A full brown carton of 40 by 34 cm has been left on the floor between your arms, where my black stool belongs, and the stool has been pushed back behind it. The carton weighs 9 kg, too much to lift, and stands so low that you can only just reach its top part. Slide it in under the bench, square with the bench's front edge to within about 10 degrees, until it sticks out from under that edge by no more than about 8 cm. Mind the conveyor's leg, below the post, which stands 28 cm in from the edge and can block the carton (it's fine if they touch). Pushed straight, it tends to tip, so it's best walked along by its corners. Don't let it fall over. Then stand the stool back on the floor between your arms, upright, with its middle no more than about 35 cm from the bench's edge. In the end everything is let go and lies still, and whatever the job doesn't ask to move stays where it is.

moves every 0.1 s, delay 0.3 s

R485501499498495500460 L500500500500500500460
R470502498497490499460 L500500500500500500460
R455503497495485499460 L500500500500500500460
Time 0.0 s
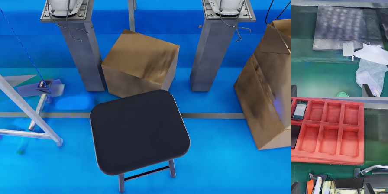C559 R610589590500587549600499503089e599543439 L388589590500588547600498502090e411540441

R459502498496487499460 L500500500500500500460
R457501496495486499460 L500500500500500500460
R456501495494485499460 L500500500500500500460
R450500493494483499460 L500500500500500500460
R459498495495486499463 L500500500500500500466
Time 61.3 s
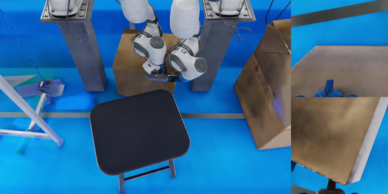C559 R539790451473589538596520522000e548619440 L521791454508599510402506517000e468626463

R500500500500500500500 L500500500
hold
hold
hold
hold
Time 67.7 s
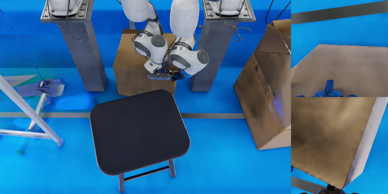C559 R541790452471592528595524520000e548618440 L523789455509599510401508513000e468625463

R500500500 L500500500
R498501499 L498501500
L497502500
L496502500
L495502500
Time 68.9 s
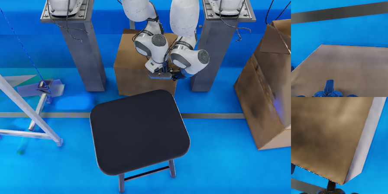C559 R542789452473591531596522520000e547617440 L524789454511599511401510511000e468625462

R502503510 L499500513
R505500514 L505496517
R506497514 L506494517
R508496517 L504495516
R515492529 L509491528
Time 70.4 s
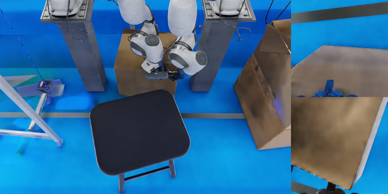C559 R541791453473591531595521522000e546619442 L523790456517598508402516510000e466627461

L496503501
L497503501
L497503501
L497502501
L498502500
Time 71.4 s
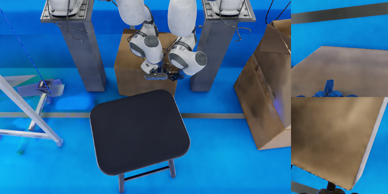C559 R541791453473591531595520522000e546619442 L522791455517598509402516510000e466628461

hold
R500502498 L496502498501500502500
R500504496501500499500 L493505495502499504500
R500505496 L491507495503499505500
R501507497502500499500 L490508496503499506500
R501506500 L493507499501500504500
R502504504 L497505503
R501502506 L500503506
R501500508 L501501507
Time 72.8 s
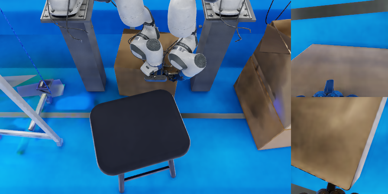C559 R541793453475591533596518522000e546621443 L518794456510599513401509509000e465629460

R506488526 L503492513
R507485531e493487501 L504490516
R509483535e492485501 L505488519
R511481539503502500500 L506487522
R513479544503502499500 L508485525
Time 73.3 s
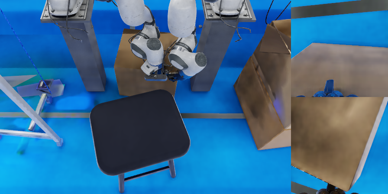C559 R541793453474591531595519524000e546621443 L519794456510599513401509509000e465629461

R516478548504502499500 L508484528
R518477552505503499500 L509483531
R518478554506504499500 L510484533
R519479556507504498500 L510484534
R520480557507504498500 L512485535501501500500
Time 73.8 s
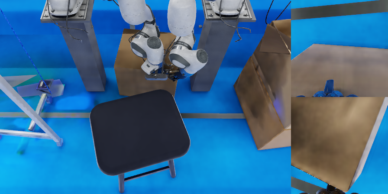C559 R542791453472592527595521525000e546619442 L519793456510599511401510508000e467628462

R521480558507504497500 L513486536501500499500
R522481559507504497500 L513486537
R523482559508504496500 L514486539
R523483560508505496500e487489508 L515485541502501498500
R524483560508505496500e486490509 L516485542
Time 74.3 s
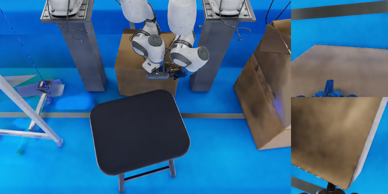C559 R543789454473592527595521525000e545617442 L521791457511599510401510508000e468626464

R524484560508505495500 L516485543502500498500
R524485560508504495500 L516484544
R525485560508504495500 L516484545
R525486560509503495500 L516484547502500498500
R526486560509503495500 L516484547
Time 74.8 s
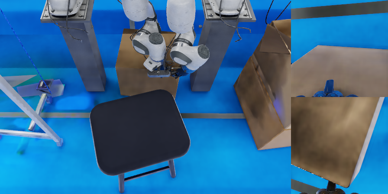C559 R545788456475593527595519523000e544616443 L523790458513599509401512507000e469626465

R526486561509503495500 L516485547
R525485561509503495500 L515485548503500499500
R525485561508503495500 L515486548503500499500
R525485562508504495500 L514486548503500498500
R524485562508504495500 L514486548503500498500
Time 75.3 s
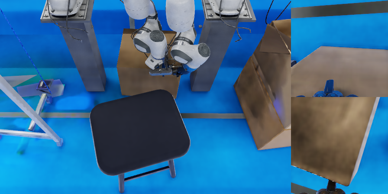C559 R548787458477593528596516523000e543615443 L527789460515599508401514505000e470625466

R500500500500500500500 L500500500500500500500
R500500500
hold
hold
hold
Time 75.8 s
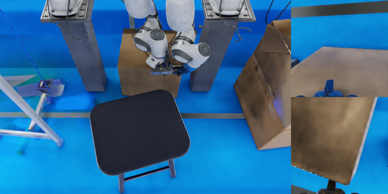C559 R549787459478593529596515523000e543615443 L528788461516599507401515505000e471625467

hold
R489500497501500501500 L489500496
R478500494 L477500492502500502500
R465501493502500503500 L463500491503500503500
R457501495502499503500 L453499493504500504500
R459501497501499503500 L454497497504500503500
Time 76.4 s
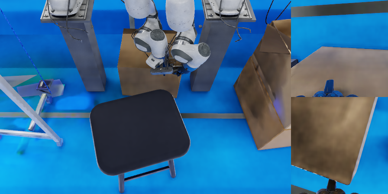C559 R548787459478593529596516523000e542615444 L527788460515599507401515504000e470625466

R459501499501499502500 L454494501504500503500
R459502501502500502500 L454492501503500503500
R463503500502500502500 L459490502503500503500
R462505500e488506515 L457489502503499503500
R460506500501499502500e488508516 L454490502503499503500
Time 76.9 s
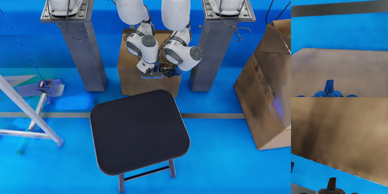C559 R533787457473591532595520523000e541615445 L511791458510599512401509505000e466625459

R463506501 L457490502502499502500
R460507504502499503500 L454491502502500503500
R458507504502499504500 L452492502502500503500
R462507503502499504500 L455492501502500503500
R460508504502499504500 L453492501502499503500
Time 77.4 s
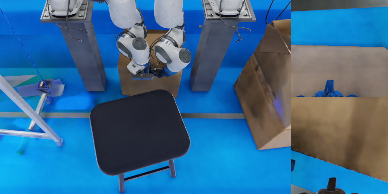C559 R518788457471590533595522524000e537616450 L496792459506598517400505505000e461623452

R458509505502498504500 L450493501502499504500
R461509505502498503500 L454494501501499504500
R459510506502499503500 L452495502501500503500
R458511507502499503500 L451496503501500503500
R461511506502499503500 L454497503
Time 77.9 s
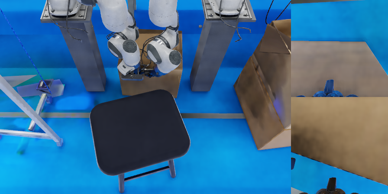C559 R503789459467588535593526525000e534620455 L481794462501598522400500505000e456623447

R463511506e494520523 L456498502
R465511505e495520524 L459500502
R476509505 L470499503
R486507504 L480498503
R495505505 L489495503
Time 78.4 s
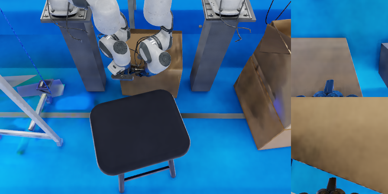C559 R489792462464586537593528526000e532625461 L466794464497597525400496505000e452624443

R498502507 L492494506
R498498512 L491492511
R497495517 L491489515
R496492523 L490487520
R494489529 L489485525
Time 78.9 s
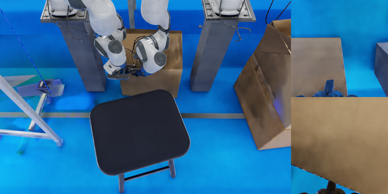C559 R485793464464586536593528526000e531627465 L461795465498597524400497506000e450625442

R494485534 L488483529
R493482539 L487481534501499503500
R492480543503501501500 L487480537502499503500
R492478547504502501500 L486479540503499504500
R492478549505502502500 L486479542504500504500
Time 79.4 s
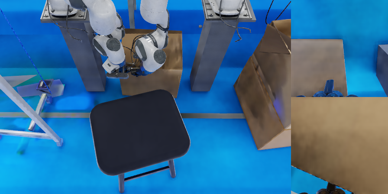C559 R484793464464587533592528527000e531627465 L461794465501598521400500505000e450625442

R492479551506503502500 L486479543504500504500
R494480552507503502500 L486479544505500504500
R495480552508503502500 L487479545505500505500
R496480553508503502500 L487480545505500505500
R497481553508503502500 L487480546505501505500
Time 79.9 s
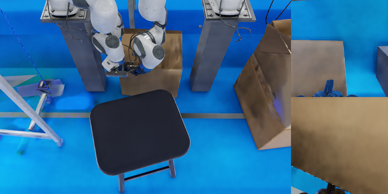C559 R483791464464589529592528526000e529625466 L461793466501598519400501505000e452624443

R498481554508503502500 L488480546505501505500
R498481554508504502500 L488480547506501505500
R499481555508504501500 L488480548506501505500
R499482555508504501500 L488480548506501505500
R500482555508504501500 L488480548506501505500
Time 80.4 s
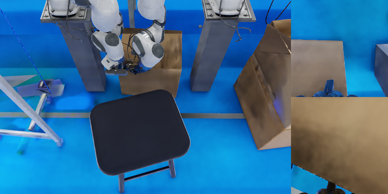C559 R482789465464588530592529526000e529623466 L460791467501598519400500505000e453623444

R500500500500500500500 L500500500500500500500
L500500500
hold
hold
L498500501
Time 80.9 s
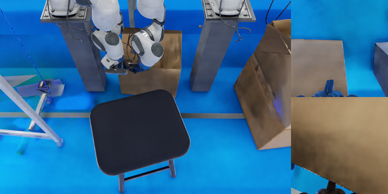C559 R481788466464588530592529526000e528622466 L460791468500598519400499505000e454623444

L497499501
L497499501
L497499501
L497499501
L497499501
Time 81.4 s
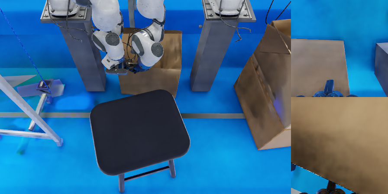C559 R481788466464588530592529525000e528622466 L460791468501598519400500505000e454623444

R501502498502501500500 L496500498502501501500
R502505496504502501500 L495501496504502502500
R504508496505503501500 L494502496506502503500
R506510496505504501500 L495502496508503503500
R507511496505503501500 L497502496507503502500
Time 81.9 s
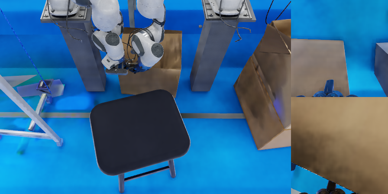C559 R481789466464588531592529526000e528622466 L460791468500598519400499505000e453623444

R506511496504503501500 L499502496506502502500
R503508498503502501500 L501501497504501501500
R501505500 L503500499
R500501504498501500500 L504499502498500499500
R500498507495501501500 L504498506495499500500
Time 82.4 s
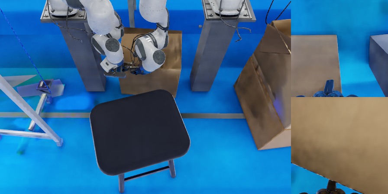C559 R483792466464585538593528524000e530626466 L457792469497596528401494509000e449623440

R499495513492501501500 L503495511492499500500
R499491519490501501500 L502492517490499501500
R499487526492501500500 L501489524491500501500
R500484533495502500500 L501487531493500501500
R499481540498503500500e486477509 L500484537496500501500
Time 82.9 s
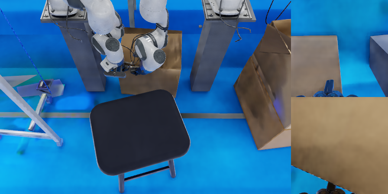C559 R483793466463587533592530523000e530627467 L457792468497597525401495509000e450623442

R499478548e484475511 L500483544
R499477554504502499500 L499481549
R500476559506502498500 L498480554504500502500
R500478562507502498500 L498480556507500502500
R501480564508502498500e485476514 L498480557508500503500
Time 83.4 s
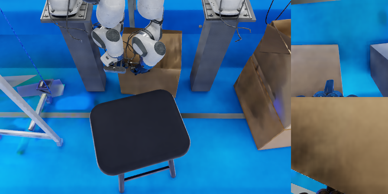C559 R482792466461589523592535519000e528625468 L457791469497599513401496510000e459623450

R500500500500500500500 L500500500500500500500
R500500500
L503502495
L503502495
L503502495
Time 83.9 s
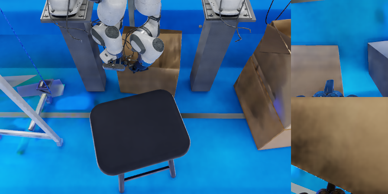C559 R480790467461589522592535518000e526623470 L456790471497599512401495510000e461623452

Re503500495 L502502496
Re503500495 L502501496
L502501496
L501501496
L500500496
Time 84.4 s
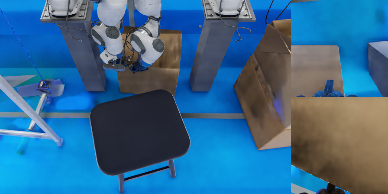C559 R480790467461589523592536518000e526623471 L456790471497599512401495510000e461623452

L499500496
L499500497
L499500498
hold
hold
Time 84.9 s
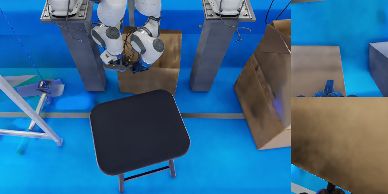C559 R480790467461589522592535520000e526623470 L457790470497599512401496510000e461623451

hold
hold
hold
R502500496501501500500 L499500494503501501500
R505501491 L499500488505501501500
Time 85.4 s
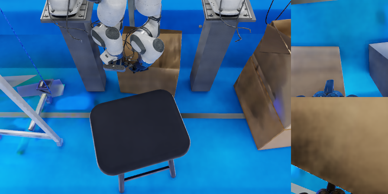C559 R480790467461589523592535519000e527623469 L457790470497599512401496510000e460623451

R508502488503502500500 L499501485509503502500
R510502486505502500500 L499500484512503503500
R512504491506502500500 L501501492514503503500
R514505497507502500500 L505501501515503502500
R513506503505502500500 L509502509512502501500
R512505507504501500500e498502506 L510503513508501500500
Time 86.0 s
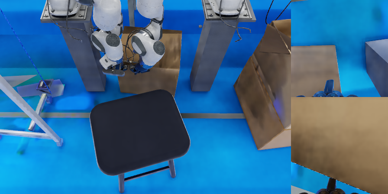C559 R483791465463589525593535515000e528624468 L455792467494598521401491512000e455623445

R508502508503500500500 L510502514505499499500
R504499507 L508502515503499499500
R501496508 L507501516
R499493509 L506499516
R498489513499499500500 L505495518499498499500
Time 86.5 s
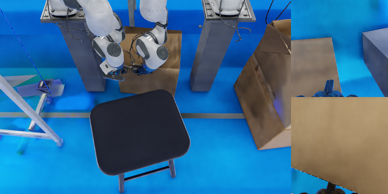C559 R487794466463588530593534514000e530626467 L455793467492595532402487515000e447623439

R497486519498500500500 L504492520497498499500
R496482526495500500500 L503488523494498499500
R495478532493501500500 L502485524491499500500
R495475539495501500500e476470526 L501482530492500501500
R495473547498500500500e476468529 L500480536494500502500
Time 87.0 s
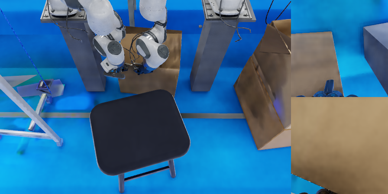C559 R487794467462588528593535515000e529626468 L456793471493595532402488514000e449623441

R496475550 L499479539498500502500
R500500500500500500500 L500500500500500500500
R500500500500500500500 L500500500500500500500
L501503496
L502503497
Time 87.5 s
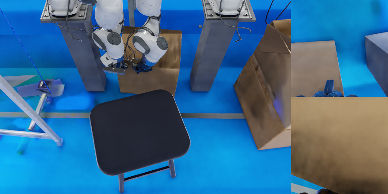C559 R486791467462591518592537508000e526623470 L456792471494598520402490515000e457623447

L502503499
L501502500
hold
hold
hold
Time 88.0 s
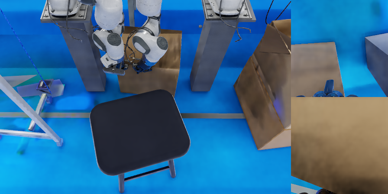C559 R486791467462591519593537507000e527623470 L456792470494598520402490516000e457623447

hold
hold
hold
R499502499499501498500 L502501500501500499500
R498505498499502495500 L504502499501500498500
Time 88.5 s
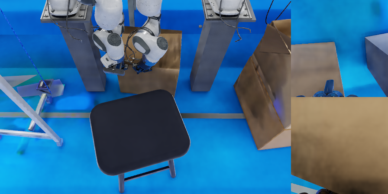C559 R486791467462591519593537508000e527623470 L456793470494598520402490516000e457624447

R498507498498502493500 L506504499501501497500
R498509498497502493500 L507505500501501496500
R499507502497502495500 L506503506501501497500
R500505507497502497500 L505501512
R499500512e492498519 L504497516
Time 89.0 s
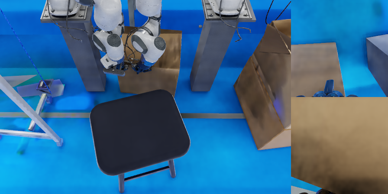C559 R486792467466592519594533508000e527624471 L456793469495598520402491515000e456624446

R498496517e490494520 L503494517
R497493522 L502491518
R496489528 L501488523
R495486533 L500486527
R494483538 L499484532
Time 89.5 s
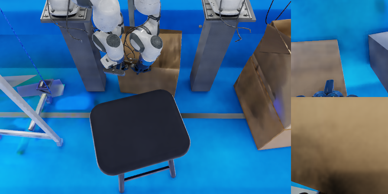C559 R485793467470594517595530506000e526626474 L457794471496598521402493516000e454625446

R494482541503500500500 L498482534
R494481545504500500500 L498481537
R495481547505500500500e484476522 L498481539503500502500
R496482549505500500500e484476523 L497480541503500502500
R498482551507501500500 L497480544505500503500
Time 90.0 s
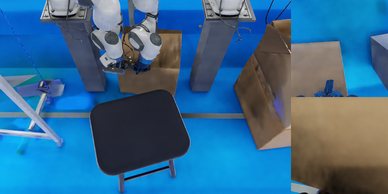C559 R484792467470594513595530504000e524625477 L457793471499598518401496517000e455625446

R499482553508501501500 L497479546507499503500
R499482555510500501500 L496478549509499504500
R500482557511500501500 L496478551511499504500
R500482559512501502500 L495478554513498505500
R501482561513501502500 L496477556514498505500
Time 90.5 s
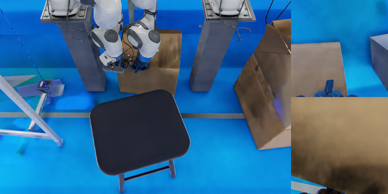C559 R483789467470594512595530504000e523622479 L457791472499598517401496516000e456624447

R502482562514501502500e489475510 L496477558515498505500
R503482562514502501500e490476509 L497476559516498505500
R504483562514502501500 L497477559516498504500
R505486560514503501500 L497477560517498504500
R505487559514504501500 L497478559516498504500
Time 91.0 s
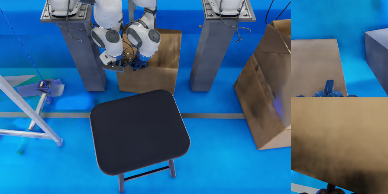C559 R481786470467593515595532506000e522620478 L455790474495597522401491514000e456622446

R506486559514505501500 L498478559517498504500
R506486558514505502500 L498478559517498504500
R506485559514505502500 L499478560517498504500
R506485558514505502500e493481505 L499478559517498503500
R507485558514505502500e493481505 L500478559516498503500
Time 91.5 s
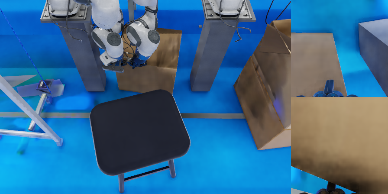C559 R479785472466592521594533508000e521618478 L453788477491595530402486512000e454620443

R508484558514505501500 L500478559516498503500
R508484557514505501500 L501479558516498503500
R508489547513505501500 L501483548514498503500
R508494536511505500500 L501488537512499502500
R500500500500500500500 L500500500500500500500
